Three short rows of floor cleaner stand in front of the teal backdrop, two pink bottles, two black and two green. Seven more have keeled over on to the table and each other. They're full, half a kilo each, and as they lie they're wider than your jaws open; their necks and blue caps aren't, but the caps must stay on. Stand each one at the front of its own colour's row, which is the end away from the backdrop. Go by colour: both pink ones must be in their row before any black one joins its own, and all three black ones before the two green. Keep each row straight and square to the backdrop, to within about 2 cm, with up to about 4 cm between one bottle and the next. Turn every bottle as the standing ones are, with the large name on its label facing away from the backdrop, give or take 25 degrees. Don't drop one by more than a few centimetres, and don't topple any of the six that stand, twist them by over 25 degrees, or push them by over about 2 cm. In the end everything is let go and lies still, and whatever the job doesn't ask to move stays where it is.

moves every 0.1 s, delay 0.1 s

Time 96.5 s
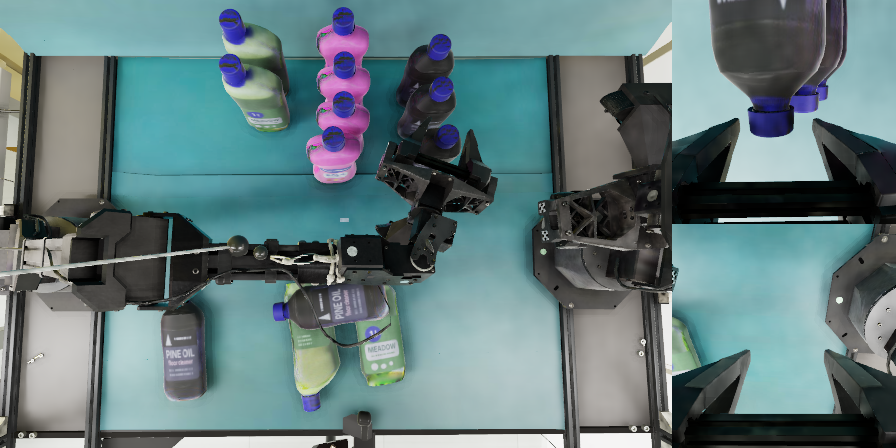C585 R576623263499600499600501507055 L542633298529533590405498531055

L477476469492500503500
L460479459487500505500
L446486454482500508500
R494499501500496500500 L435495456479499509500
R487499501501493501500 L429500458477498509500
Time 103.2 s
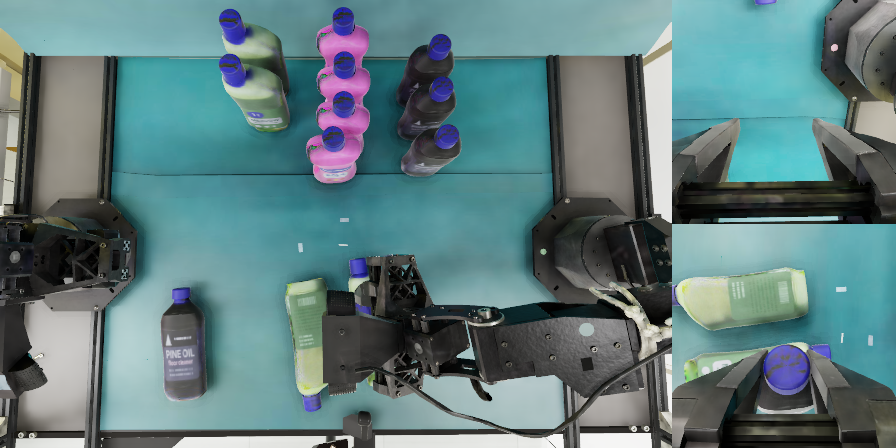C585 R512627235441581499497499600028 L429623250500600501400500500055

R537471523501520533490
R528482530506532522490
R523488535508542514490
R521495541510550508490
R521502545511554504490
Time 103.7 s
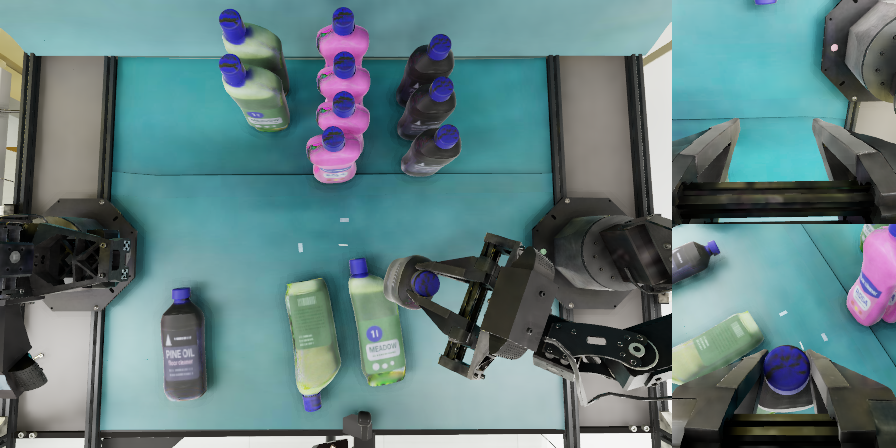C585 R528621249431560541553504585027 L429623250500600501400500500055

R521507546510556502490
R522510545509557502490
R520513541508551501490
R518515538507544499490
R512511527505531499490
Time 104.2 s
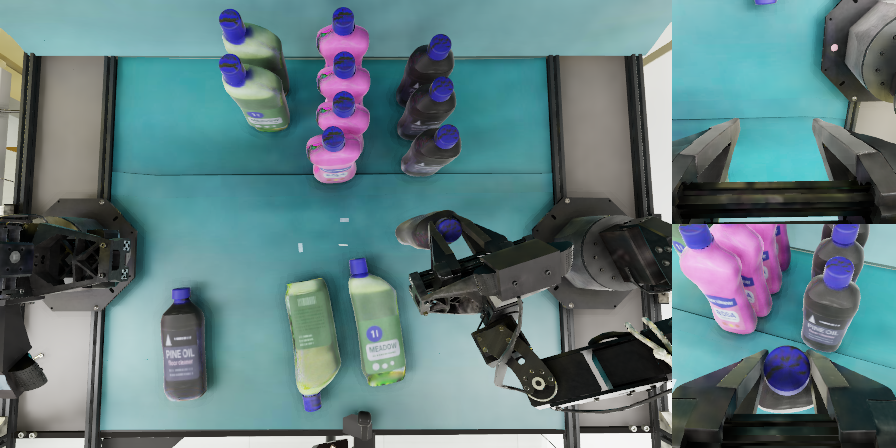C585 R538628268484554582598500519027 L429623250500600501400500500055

R507507518504520499490
R502501509503510500490
R499498504503504500490
R497497503503501500490
R496497502503501500490
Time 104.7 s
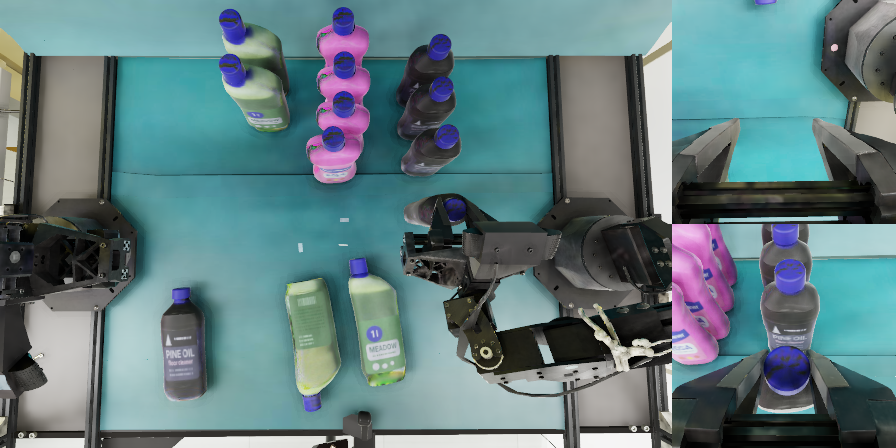C585 R541631272499554584600499502027 L429623250500600501400500500055

R497497502503501500490
R497497503504501500490
R497496502503500500490
R498497501
R499499501
hold
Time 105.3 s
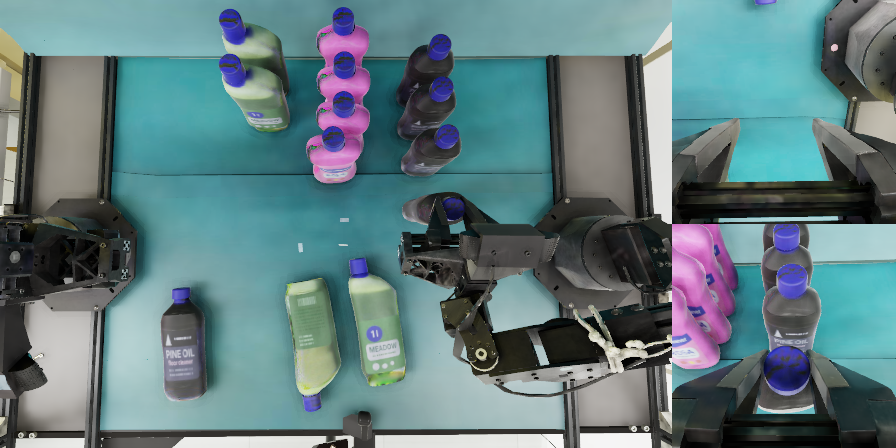C585 R540630272499552585600499501027 L429623250500600501400500500055

hold
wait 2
R500502503499500500490
R501503506497501500490
R502507515493502501490
R503511522490502501490
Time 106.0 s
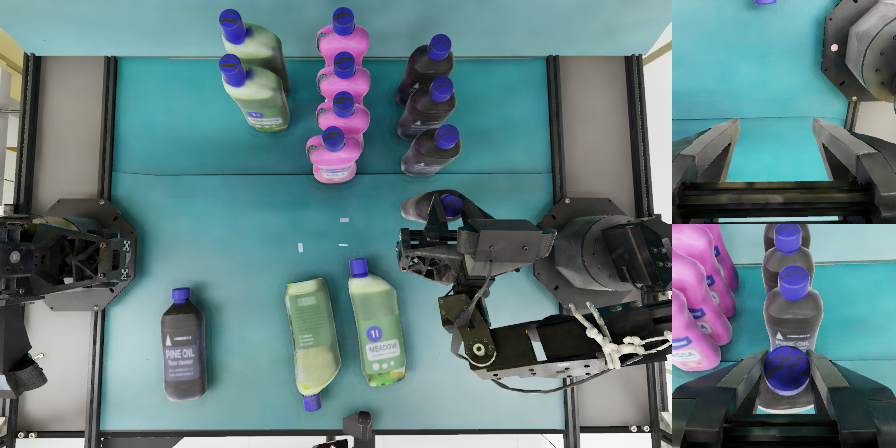C585 R540631274500554584600499500027 L429623250500600501400500500055

R505514524489503501490
R506515522489503501490
R505515513492501501490
R504515506495500501490
R503511501497499501490
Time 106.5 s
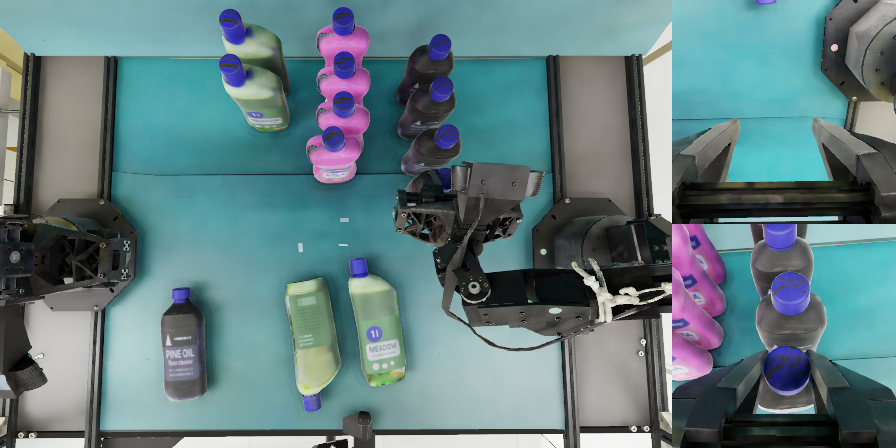C585 R540637283502564577600500496027 L429623250500600501400500500055

R503508499
R503507498
R504506498
R504507498
R504507498
R502504497498501500529
R501501496498500500529
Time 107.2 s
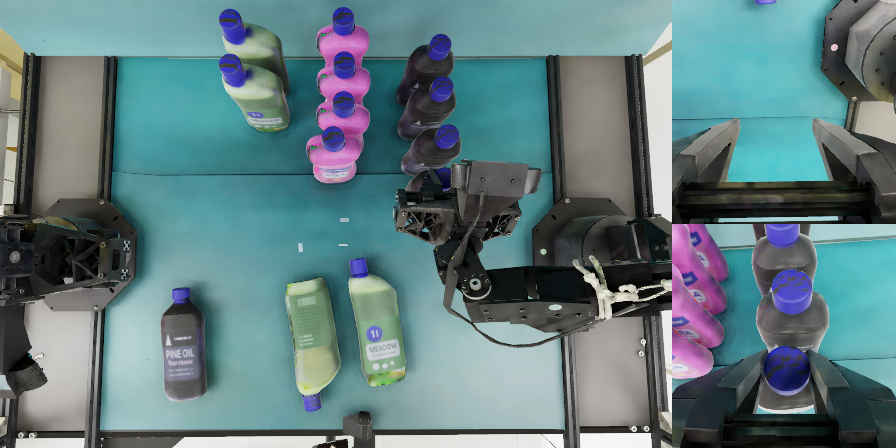C585 R540637283501564577600502497032 L429623250500600501400500500055

R501501497498500500523
R501501497499500499505
R501494494
R502487491
R508473480491502503500 L501507499502498499500
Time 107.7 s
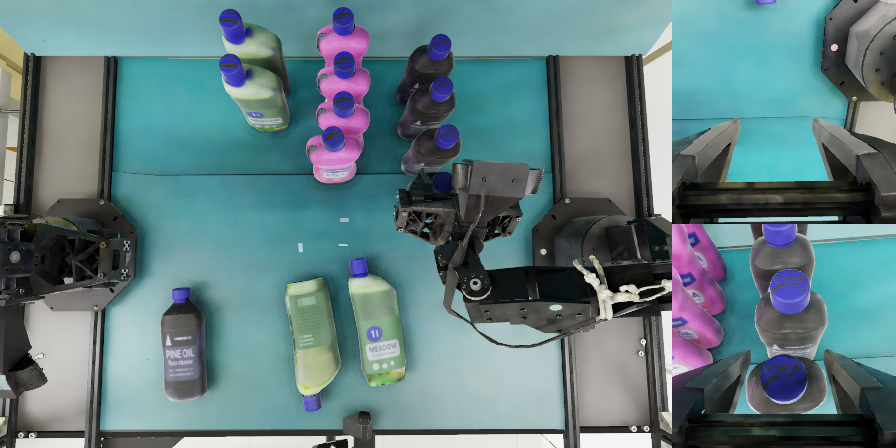C585 R541636283502564577600501496055 L429623250500600501400500500055

R513462470484504507500 L501514497504496497500
R528462458472507511500 L502534491506494492500
R539467449463509513500 L502550487508492488500
R550481442458509511500 L502563477507495484500
R556491439456507507500 L501570470506499481500
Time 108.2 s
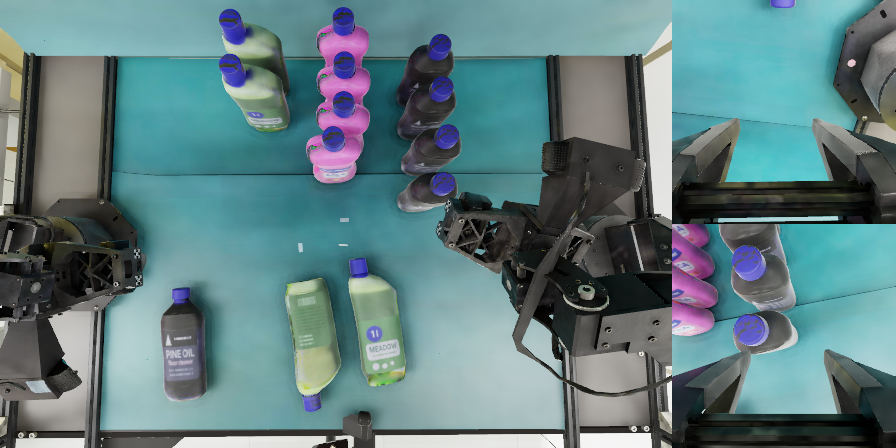C585 R554621266497589545598512482055 L430639246513599511402515489055

R556503444461504502500 L498564467503504482500
R554511451466502498500 L495558467501508485500
R539513463476501496500 L495541475499507490500
R527512474484500496500 L495529484500507495500
R513510485491500496500 L498515494501503498500
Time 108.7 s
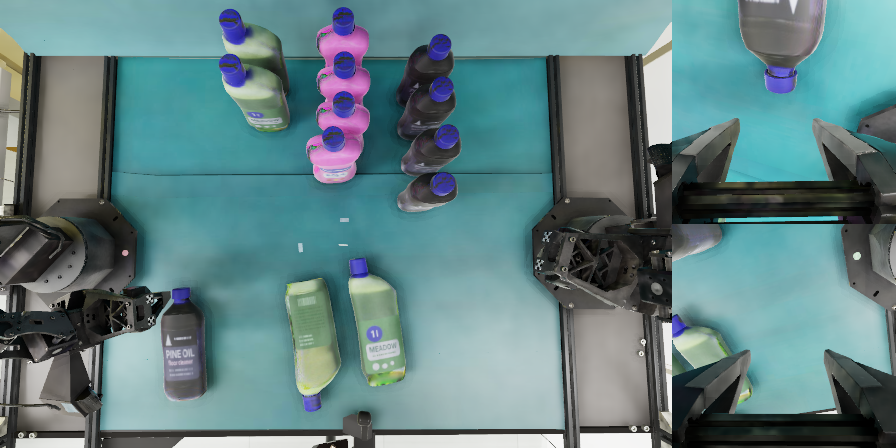C585 R574622249496600504596504474055 L429660232534594509406534494055

R506507491495499497500 L499508499
R501506494497500497500 L500503501
R500505495498499497500 L499502502
R500505495498499497500 L499502502
R500505495498499497500
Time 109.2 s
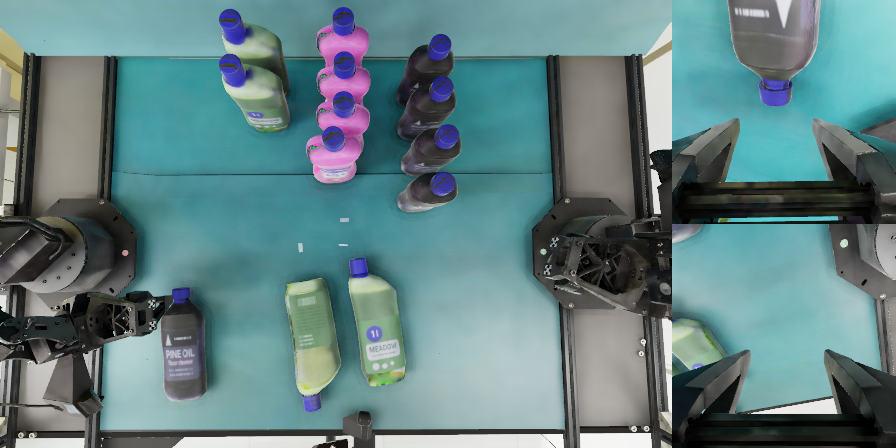C585 R575622247497600500596503473055 L428662232534594510406535495055

R500504497
R500503498
R500501499
hold
hold
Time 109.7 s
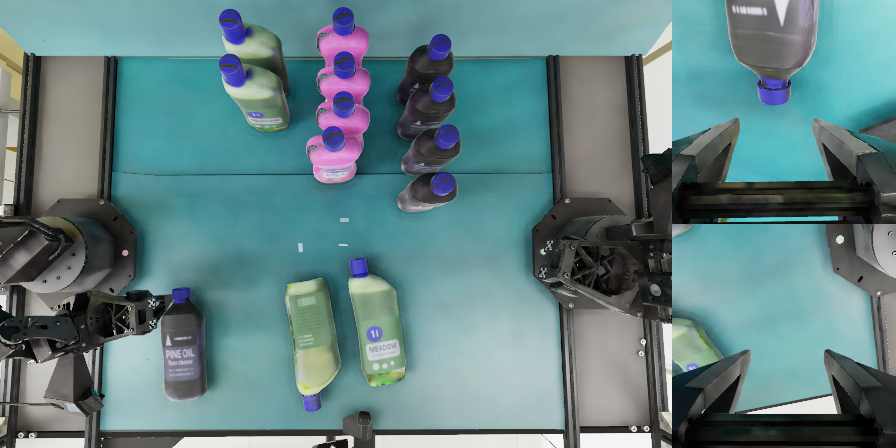C585 R575623246500600499596500474055 L428662232534593510406535495055

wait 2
L502504500499501499500
L504508501
L508518503
L511527505
L511532506499500499500
L510533506
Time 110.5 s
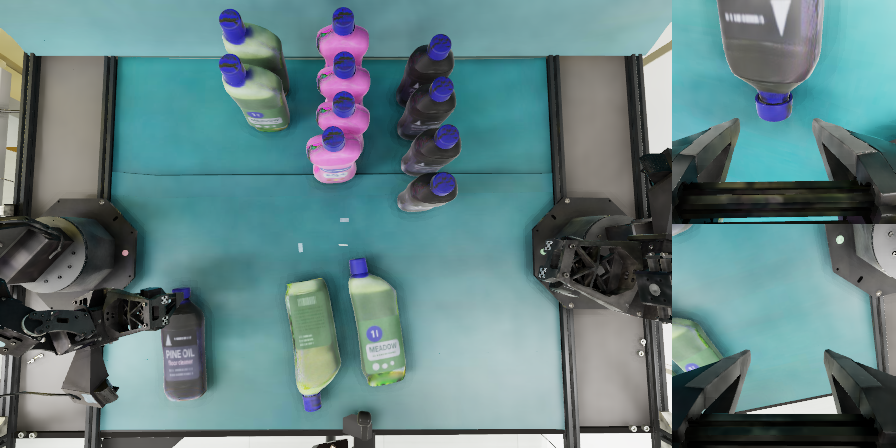C585 R575623246500600499596500474055 L431671233535593509407536497055

L508525505
L505517504
L502508503
L501503503
L500501502500500500460
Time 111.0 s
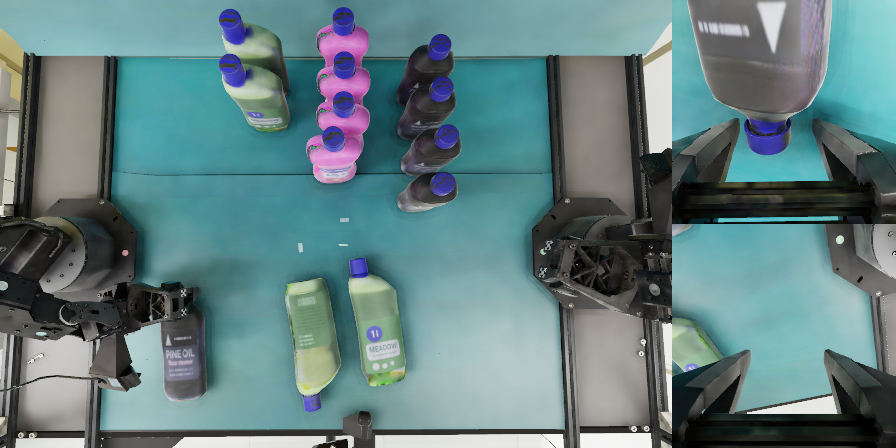C585 R575623246500600499596500474055 L433678234536593508407536497055

L500501502500499500460
L500500502500499500460
L499500502500499500473
L500500502500499500473
L500500502500499500473
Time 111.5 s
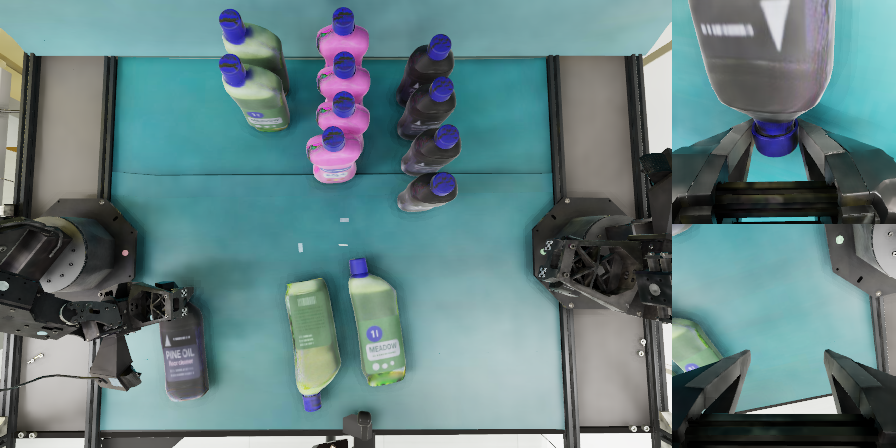C585 R575623246500600499596500474055 L434678234536593508407536497028

L499494501500501501490
L499488500501503501490
L501470495503505501490
L504454489504508502490
L507438479512510503490
L507428475521510504490
